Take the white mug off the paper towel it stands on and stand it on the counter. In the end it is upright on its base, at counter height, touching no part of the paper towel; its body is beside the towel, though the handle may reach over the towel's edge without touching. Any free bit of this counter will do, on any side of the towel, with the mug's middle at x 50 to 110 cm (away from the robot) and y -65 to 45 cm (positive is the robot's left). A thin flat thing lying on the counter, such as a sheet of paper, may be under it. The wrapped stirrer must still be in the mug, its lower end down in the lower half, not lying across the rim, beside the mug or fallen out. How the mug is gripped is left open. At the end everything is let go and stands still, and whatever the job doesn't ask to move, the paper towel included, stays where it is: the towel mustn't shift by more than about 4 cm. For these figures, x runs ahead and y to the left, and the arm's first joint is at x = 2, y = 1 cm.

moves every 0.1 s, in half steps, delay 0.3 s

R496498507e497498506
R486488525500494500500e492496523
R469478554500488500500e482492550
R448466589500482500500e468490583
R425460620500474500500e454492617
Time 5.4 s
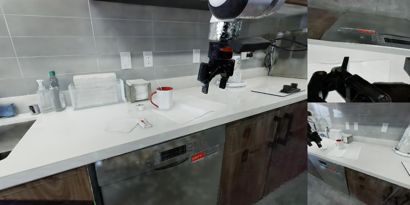C518 R552542379496599513413503451088e594435267

R407462644497468500500e441496647
R391470660496464499500e430508667
R380482668494462500500e421522681
R372494671494462503500e418536684
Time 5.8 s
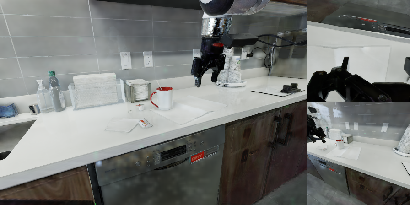C518 R544535392495598517418505443088e590434277

R372506666494462503500e418552681
R377514654494462503500e422564668
R387520639494464503500e428570651
R401520619497468503500e437570629
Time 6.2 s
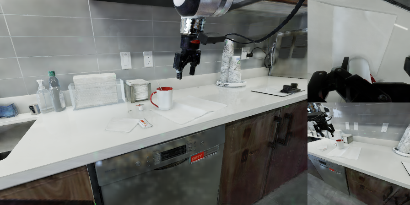C518 R529533414492598516429506430088e581437298

R418518596497474503500e449564602
R439510567497482503500e465550572
R460500540497488503500e477532545
R476492521497492503500
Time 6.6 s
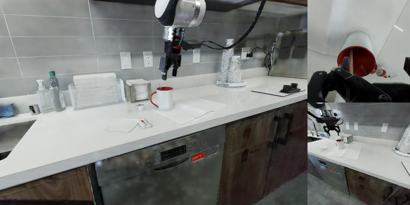C518 R515537432490598515440506420088e573444315

R484488510497494503500
R487486504497496503500
R490488501497496503500
R490492501
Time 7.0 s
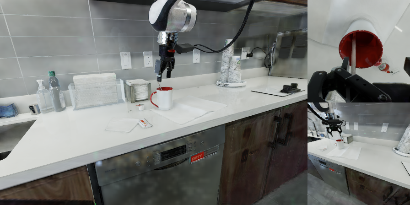C518 R511538436489598514443506418088e570448321

R493498501
R496502501
hold
hold
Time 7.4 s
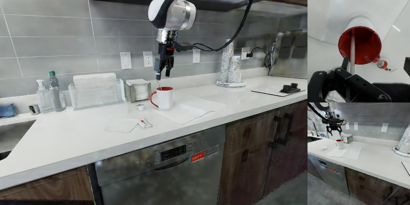C518 R510537436488598513444504417088e570448322

hold
hold
hold
R491524489500500500460
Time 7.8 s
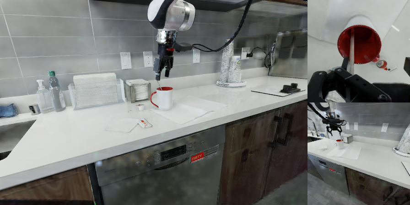C518 R510537437488598513445504417088e569449322

R482550479500500500460
R477560475500500500460
R482570482501502501462
R489566492501504501472
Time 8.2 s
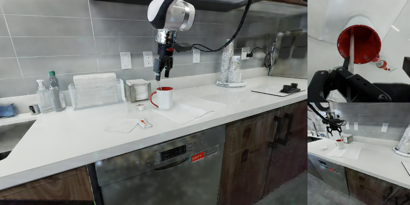C518 R509539436488599512445503417075e569449323

R496558499503504503481
R499548501504504501491
R499538501504504501500
R500530500504504501500
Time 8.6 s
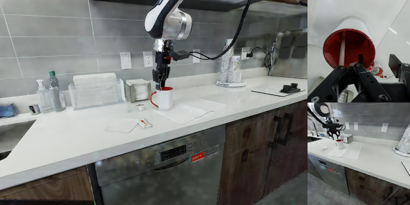C518 R507548434488599510446502416037e567451324

R499524499504504501500
R499524499504504501500
R499524499
R499524499
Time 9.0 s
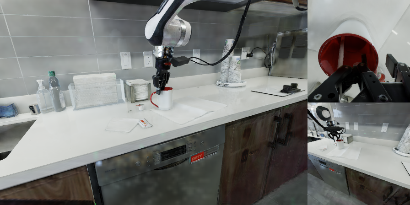C518 R506553434488599510446502416036e566452326

R499520499
R499514499
R499508499
R499506499
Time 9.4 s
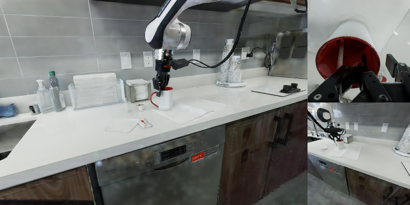C518 R506556434488599510446502416036e566453327

R500504497
R500504494
R500502494
R503498494
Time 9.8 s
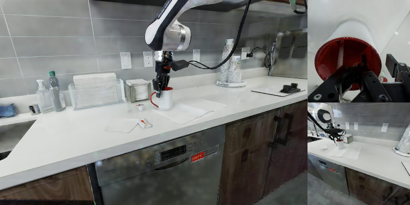C518 R506557435488599511446503416036e566453327

R504494496
R506492497
R506494497
R504496499
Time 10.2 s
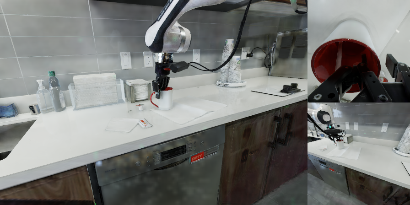C518 R506558434487598512445503417036e566453327

hold
hold
hold
R501502501500500500464
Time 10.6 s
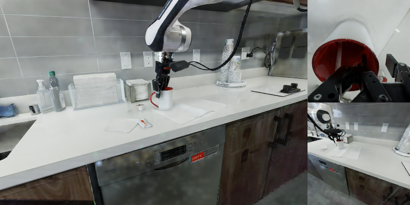C518 R506557434487598512444503417036e566453326

R501500501500500500464
R501500501500500500468
R500500503500500500478
R499500501500500500487
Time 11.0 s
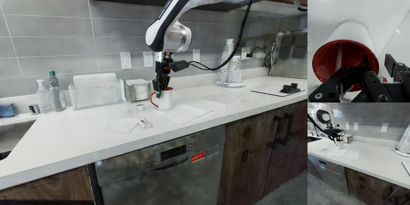C518 R506557434488598512445504417023e566453326

R499500501500500500494
R499486501500500500494
R499472501500500500494
R500450508
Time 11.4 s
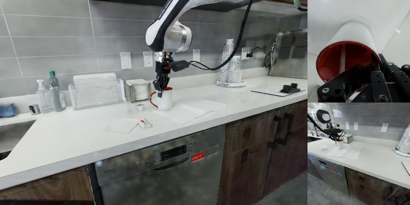C518 R506557434488598513445504417007e566452326

R500430514
R500434514
R501448513
R501466510
R501478507
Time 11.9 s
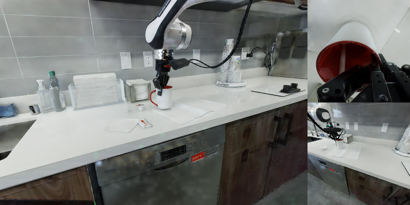C518 R506553435488598513445504417007e567452325

R500482508
R500482508
R500482508
R500488508
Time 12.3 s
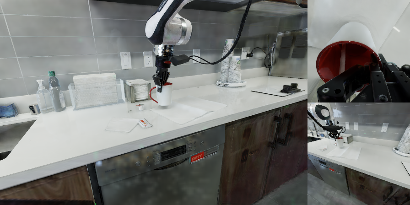C518 R506550435488598513444504417007e567451325

R500494506
hold
hold
R500504500
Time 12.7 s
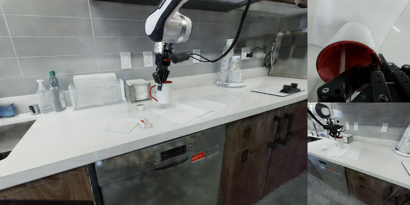C518 R506548436488598513444504417007e567451325

R499504501
hold
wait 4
R503496531
R507492561
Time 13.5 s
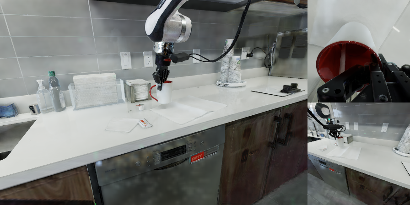C518 R507548436488598512444504417007e567452325

R510490586
R513494603
R510498603
R507500606
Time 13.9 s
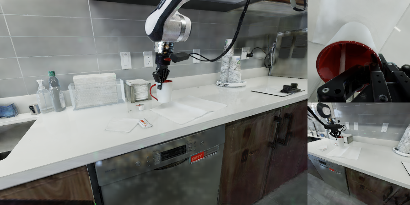C518 R507547441488598513444504418007e567454328

R504502606
R502502603
R499502606
R499504606
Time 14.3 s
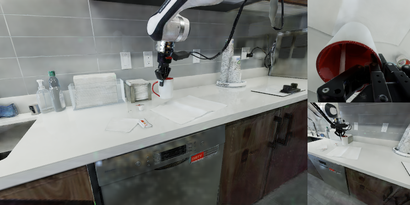C518 R511546454489599513443504418007e565463337

R496504583
R492504576501496504494
R490500561503496503494
R493506566513496507494
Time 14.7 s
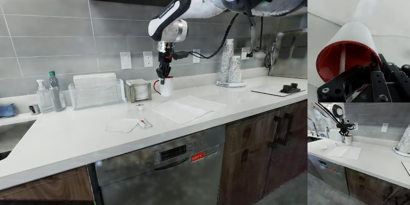C518 R513547467490599511443503418007e563478346

R492498562517496508494
R490482550517496508494
R493482524508496506494
R492488511504496504494e499524504
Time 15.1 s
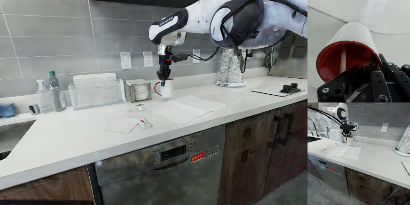C518 R513550474489599512443504418007e562494353

R492492506503496503494
R490496501501494504494
R487498499
R490500499
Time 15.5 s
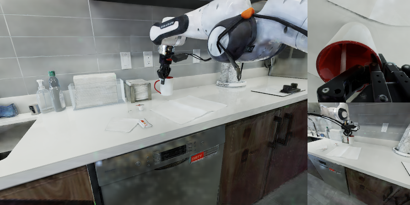C518 R514548477488598516443506418007e562500355

R496500499
hold
hold
hold
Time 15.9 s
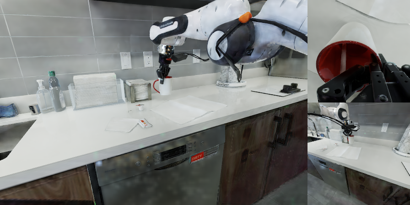C518 R512548477486598516445506417007e562501355

hold
hold
hold
R493510496500486500494
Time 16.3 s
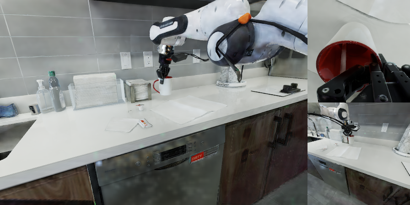C518 R512548477486598516445506417007e562502355

R486520492500472497494
R482530490500466497494
R479536490499466499494
R479534493499472501494
R483528497499476501494
R486520500500484503494
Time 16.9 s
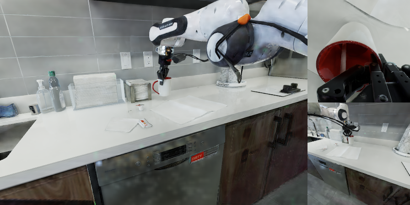C518 R511551476486598514457507410007e561503355

R490516504500490503494
R493516507
R494518508
R494520511
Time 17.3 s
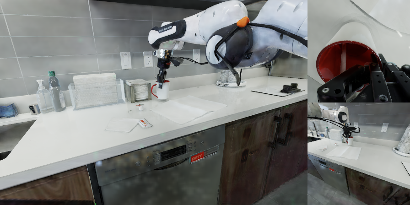C518 R509555475485598512466506406007e561504355

R494514511
R496510513
R496504513
R497502511
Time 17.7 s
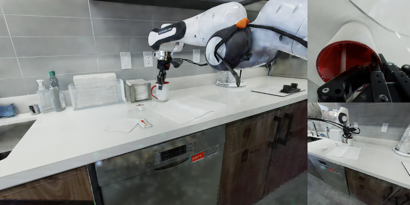C518 R509557474485598511467506406007e561505355

R497502511
R499502513
R500502511
R501504507
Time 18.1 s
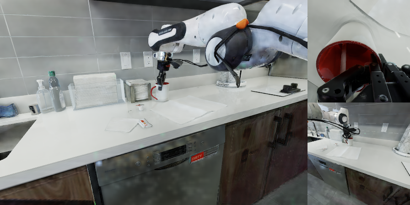C518 R508557474484598511467505406007e561505355

R500504503
hold
hold
hold
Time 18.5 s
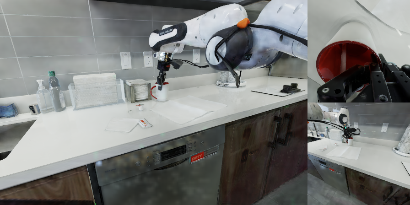C518 R508557476483598513467507406007e561506355

hold
R500502497500500500530
R500502497499500499530
R500502497499500499528
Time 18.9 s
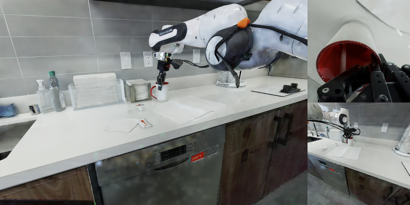C518 R508557476483598513467507406007e561506355

R501502496499500499518
R501502496499500499509
R501502496
R504474490
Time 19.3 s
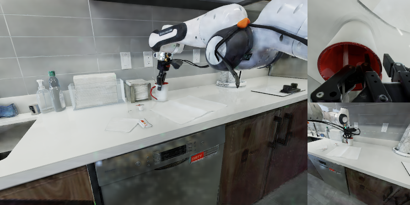C518 R508557476483598513467507406036e561505355

R508446486
R514416477
R517418472e514368472
R524398462e520336458
R527388439e530280428
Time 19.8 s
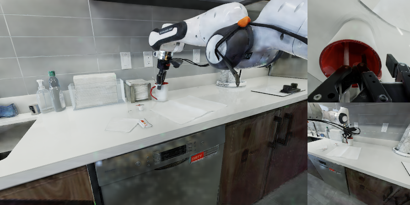C518 R508553476483598513468507406037e562504355

R515372408501492499500e532232394
R483398404503486497500e515234388
R459432405504480496500e494236384
R446470412504480493500e476242380
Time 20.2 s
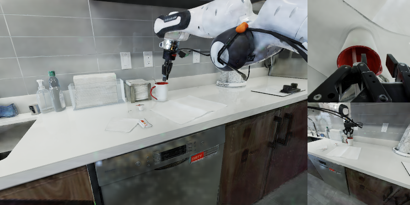C518 R520539476482598512459504409037e567501356

R446504424506480492500e457252378
R450528434503482492500e442264377
R457542441503484492500e428276377
R462550445503486492500e416292380
